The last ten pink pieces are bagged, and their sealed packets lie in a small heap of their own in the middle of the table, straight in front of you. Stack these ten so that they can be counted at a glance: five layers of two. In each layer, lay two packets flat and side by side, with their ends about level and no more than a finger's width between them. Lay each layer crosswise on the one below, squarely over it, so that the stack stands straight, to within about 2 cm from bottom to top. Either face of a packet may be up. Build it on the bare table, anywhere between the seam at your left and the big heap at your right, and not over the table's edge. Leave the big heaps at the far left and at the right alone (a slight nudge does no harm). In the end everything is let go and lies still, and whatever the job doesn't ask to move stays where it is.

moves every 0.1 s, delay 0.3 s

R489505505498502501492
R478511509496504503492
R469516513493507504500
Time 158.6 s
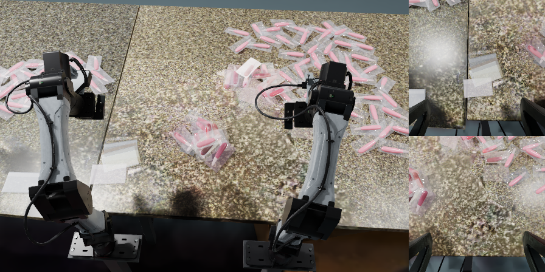C554 R567700405503587549600499496098 L414703416501589545600501497098

R467519515492511505500
R472518515493512504500
R473517514494514504500
R471517514494514504500
R468518516494514504500
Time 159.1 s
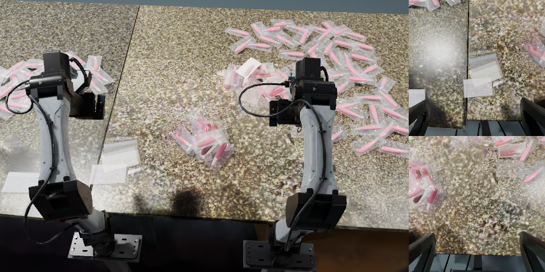C554 R556705409500591542600502496091 L414703416501589545600501497098

R467518518494514503500
R467516519495514503500
R467513520497514503500
R467511520497514504500
R466512520497514504500
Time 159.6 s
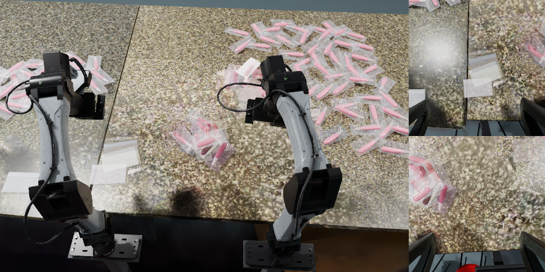C554 R540716415500596528598505483091 L414703416501589545600501497098

R465513520497514503500
R465515518496513503500
R465516518496513503500
R465517517496513503500
R464518516495512503500
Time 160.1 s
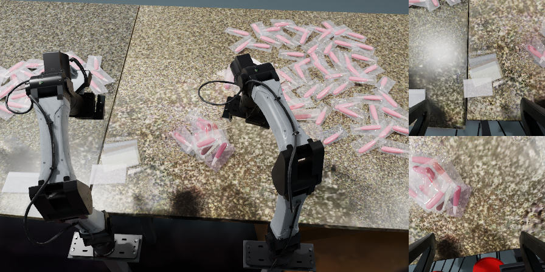C554 R527724421500598519596506471091 L414703416501589545600501497098

R465519515495512503500
R467517514495511504500
R471515511496510504500
R475511509497508504500
R478509507497507503500
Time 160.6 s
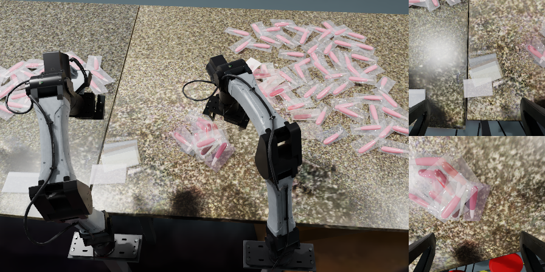C554 R515734427501599511591503459091 L414703416501589545600501497098

R481507506498506503500
R484505504499504503500
R486503503499503503500
R487502504499503502500
R486503505499502502500
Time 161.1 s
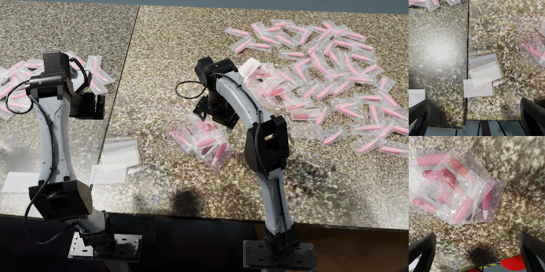C554 R508740430500600505587502451091 L414703416501589545600501497098

R487505504499502502500
R487505503499502502500
R488503503499502502500
R489500502
R492499501
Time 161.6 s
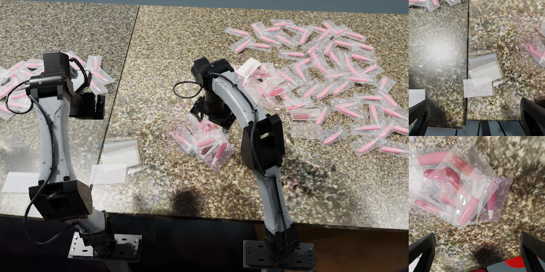C554 R505742432500600503586502449091 L414703416501589545600501497098

R493498501
R493498501
R493498501
R494499500
R496500500
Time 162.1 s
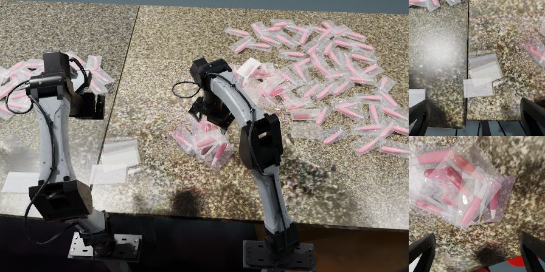C554 R504743432499600503585502447091 L414703416501589545600501497098

hold
hold
hold
hold
R498506500500508500500
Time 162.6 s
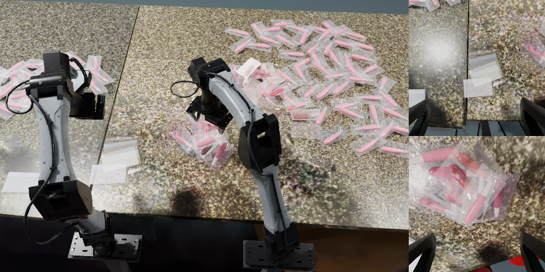C554 R502742432498600503585503447091 L414703416501589545600501497098

R496513500500517501500
R495519499499524501500
R497523496497527501500
R498522496497529501500
R499522496498529501500
R499522496498530501500
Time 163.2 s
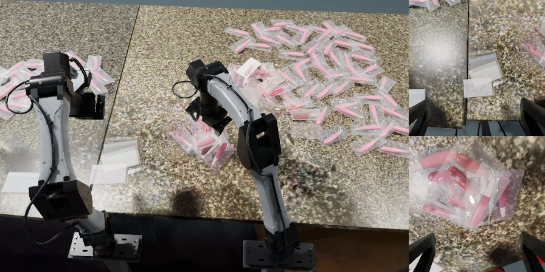C554 R500746433497600504576504435091 L414703416501589545600501497098

R500521495498530501500
R501521496498526500500
R502522496498521500500
R502521497499514500500
R503522495498508499500
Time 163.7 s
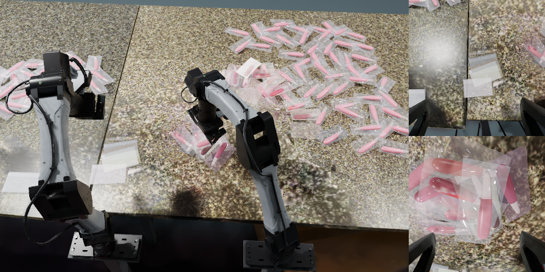C554 R499755433497600503549504413091 L414703416501589545600501497098

R503519495498504499500
R503517496
R502515496
R502515496
R502513496
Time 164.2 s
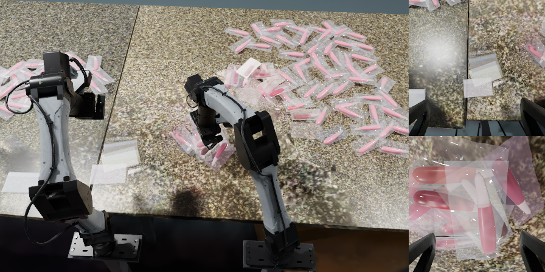C554 R498761433496600504535505407091 L414703416501589545600501497098

R502512497
R502511496
R502509497
R502508497499500499495
R502508497499500499495
